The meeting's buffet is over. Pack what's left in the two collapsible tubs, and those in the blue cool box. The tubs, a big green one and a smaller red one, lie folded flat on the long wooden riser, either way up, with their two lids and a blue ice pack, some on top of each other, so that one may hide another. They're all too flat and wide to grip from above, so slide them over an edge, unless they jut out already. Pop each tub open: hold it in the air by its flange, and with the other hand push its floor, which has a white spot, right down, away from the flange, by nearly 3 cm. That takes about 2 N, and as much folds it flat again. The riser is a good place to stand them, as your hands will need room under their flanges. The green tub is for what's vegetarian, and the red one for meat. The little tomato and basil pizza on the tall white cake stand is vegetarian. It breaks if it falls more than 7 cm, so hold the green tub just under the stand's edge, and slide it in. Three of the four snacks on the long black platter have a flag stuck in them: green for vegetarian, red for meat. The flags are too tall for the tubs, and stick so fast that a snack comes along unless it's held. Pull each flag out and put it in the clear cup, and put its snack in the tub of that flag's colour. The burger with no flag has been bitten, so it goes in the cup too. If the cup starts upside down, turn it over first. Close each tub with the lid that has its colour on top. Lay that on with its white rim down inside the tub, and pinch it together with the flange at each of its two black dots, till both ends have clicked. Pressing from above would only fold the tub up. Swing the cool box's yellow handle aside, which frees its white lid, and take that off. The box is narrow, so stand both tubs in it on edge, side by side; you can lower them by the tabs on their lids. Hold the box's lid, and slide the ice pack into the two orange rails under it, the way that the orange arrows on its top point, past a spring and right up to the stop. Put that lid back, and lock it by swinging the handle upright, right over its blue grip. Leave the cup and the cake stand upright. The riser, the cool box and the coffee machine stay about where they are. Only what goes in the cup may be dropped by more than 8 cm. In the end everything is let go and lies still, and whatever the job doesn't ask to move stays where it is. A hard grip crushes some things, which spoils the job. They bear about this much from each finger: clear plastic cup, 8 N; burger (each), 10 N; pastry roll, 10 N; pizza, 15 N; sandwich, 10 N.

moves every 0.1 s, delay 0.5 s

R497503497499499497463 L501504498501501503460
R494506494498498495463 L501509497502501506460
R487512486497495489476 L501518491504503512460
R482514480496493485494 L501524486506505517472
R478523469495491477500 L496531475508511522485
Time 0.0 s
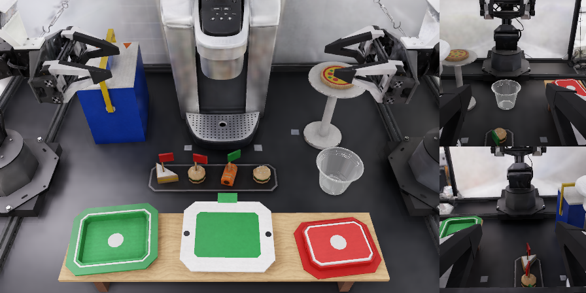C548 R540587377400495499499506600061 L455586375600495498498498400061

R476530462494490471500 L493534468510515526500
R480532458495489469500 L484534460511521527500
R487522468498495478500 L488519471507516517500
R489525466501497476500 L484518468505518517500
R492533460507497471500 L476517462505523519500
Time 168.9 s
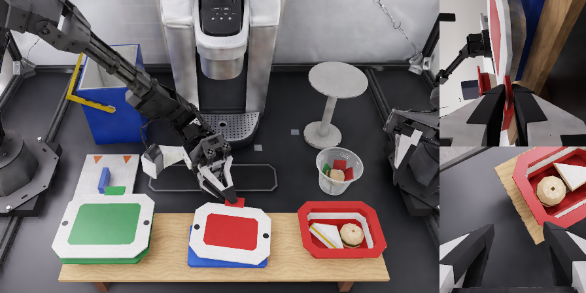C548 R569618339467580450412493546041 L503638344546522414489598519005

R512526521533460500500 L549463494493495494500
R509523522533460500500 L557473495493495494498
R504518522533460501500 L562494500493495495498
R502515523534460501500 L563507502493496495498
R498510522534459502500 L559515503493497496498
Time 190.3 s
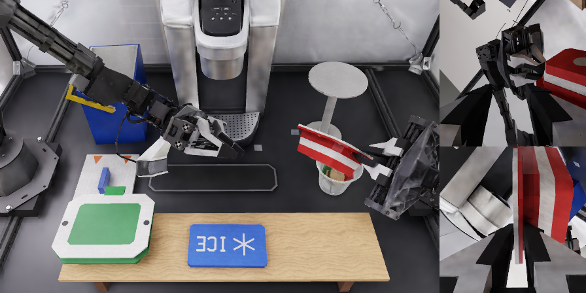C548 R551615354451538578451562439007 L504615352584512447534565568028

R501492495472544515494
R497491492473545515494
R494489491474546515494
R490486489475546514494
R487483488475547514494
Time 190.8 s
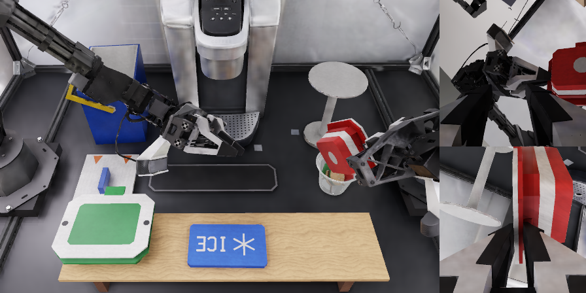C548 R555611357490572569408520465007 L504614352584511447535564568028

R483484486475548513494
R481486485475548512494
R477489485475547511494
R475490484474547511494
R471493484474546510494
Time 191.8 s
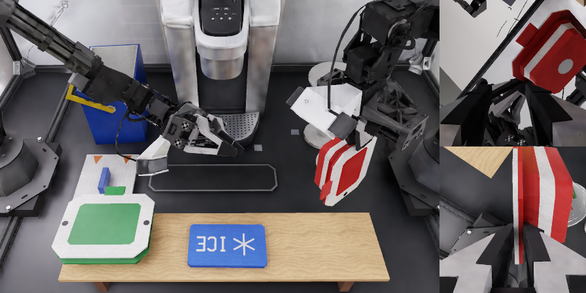C548 R549606352510599495449510586007 L504614353584511447535564569028

R465487506478540504494
R469486507481534504494
R478487506486523504494
R484488505489516504494
R490490503494509503494
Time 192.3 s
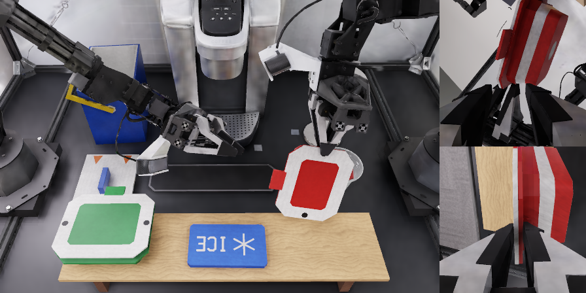C548 R538607348490592463504538592007 L504614353584511447535564569028

R494491501496506503494
R496492500498503503494
R496492500498503503494
R497492499498502503494
R496491499498502503494
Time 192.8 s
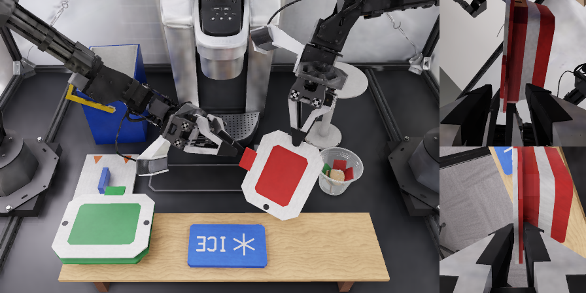C548 R528605349470581451541558571007 L504614353584511447535564569028

R497494500498502502494
R498496501
R498497501
R499498501
hold
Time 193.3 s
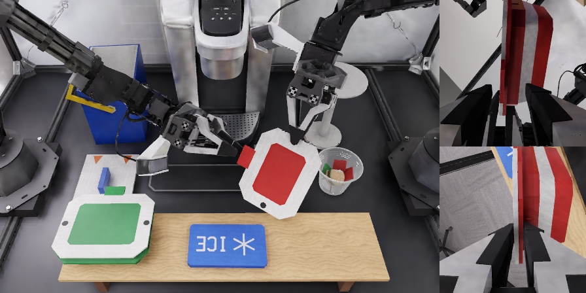C548 R528605350468580450543560568007 L504614353584511447535564569028

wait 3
L502497497501501499494
L504493493503501498494
L506492491503502498500
L508491490503502497500
L508492490501502498500
L507495491
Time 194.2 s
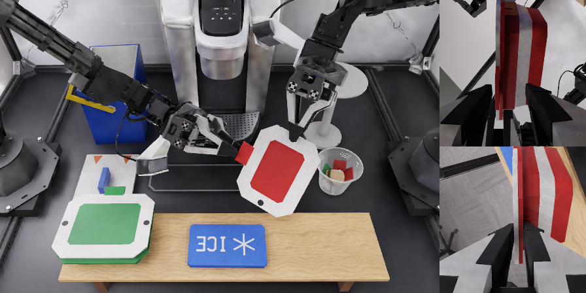C548 R527603350466579449543561566007 L504614353584511447535564569027

L505498494
L504500495
L503501497
L503501497
L503502496
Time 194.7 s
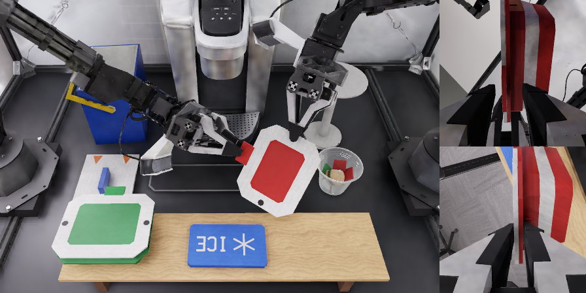C548 R527603350466579449543561566007 L506612351584511446537561570023

L503502497
L502500497
L501501498
hold
hold
hold
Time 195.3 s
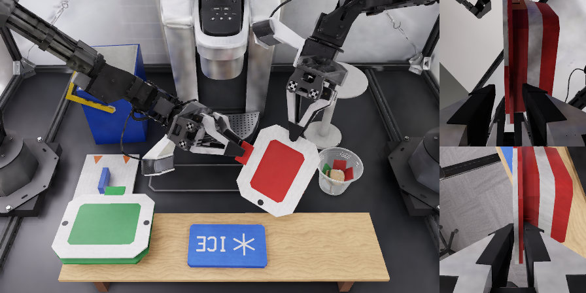C548 R527603350465579449543561566007 L507611350584511446538560570023

hold
L500500500500500500478
L500500501500500500478
L500500500500500500490
hold
hold
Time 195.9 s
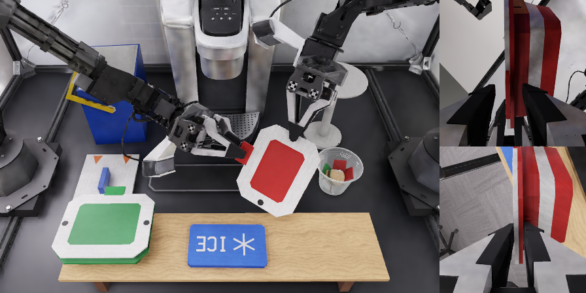C548 R527603350465579449543561566007 L507612349583511446538561570023

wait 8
R499500500500500501520
R499500500500500501520
R500500500500500500515
hold
R502502499
hold
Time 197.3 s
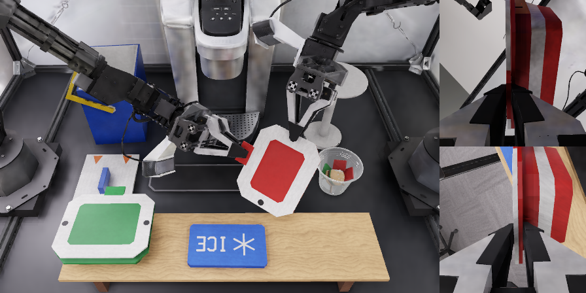C548 R527603350465579449543561566008 L507612349583511446538561570003

hold
hold
hold
R503495503
R505490507
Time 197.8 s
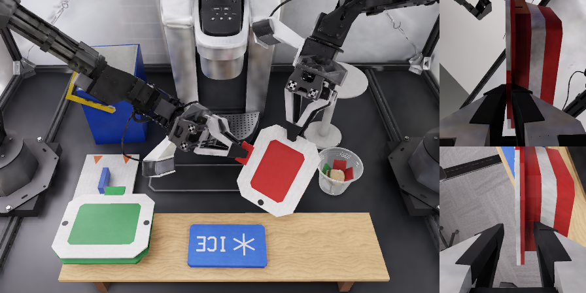C548 R527603350465579449543562566025 L507612349583511446538561570003

R509486509501498502500
R511484512502497503500
R517492505504491508500
R520501498507486512500
R529512490510478516500 L496497503503502500498
R536519485512473519500 L493494506505503501498
R543523481513468522500 L483485514511508501498
R546525480514466523500 L476476522516511501498
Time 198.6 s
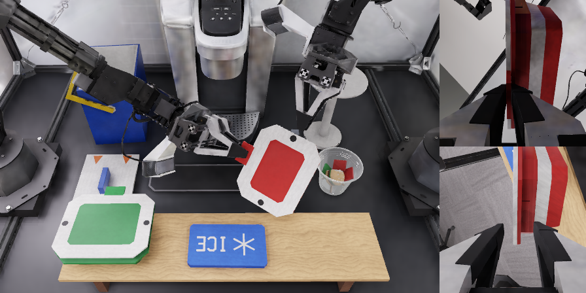C548 R531599352465579449538561569025 L507612349583511446538561570003

R547526480514465524500 L466467532523515502498
R548526479515465524500 L459463535528519502498
R545526481514468522500 L453460538532522503498
R543525482513469520500 L450461540533523504498
R535523486511475516500 L449466543534523504498
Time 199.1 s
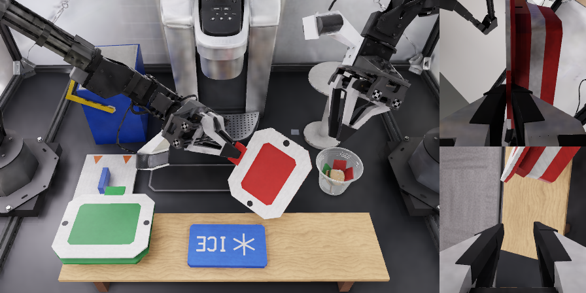C548 R544603349461576449489551585025 L503611350578518440541558571003

R529520489510479513500 L450469546533524504498
R520518492507486508500 L451475551533523505498
R514515494505490505500 L451479555532522505498
R506512498503495501500 L452486559531522505498
R503510499502498499500 L454491561530521505498
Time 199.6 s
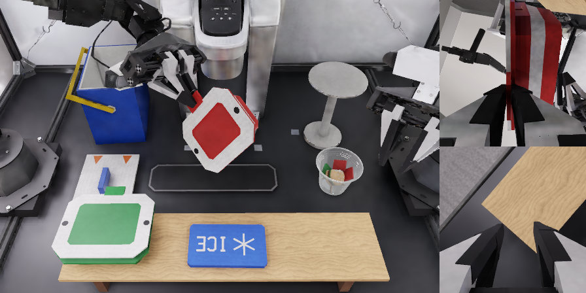C548 R561610342459572445437520575025 L487597363557545431559536572003

R501509500502500497500 L456496563529520505498
R501508500501500497500 L458500564528520505498
R501508499501500497500 L458503566527519506498
R500509499501500496500 L459504567527519506498
R500508500501500497500 L461504563526517506498
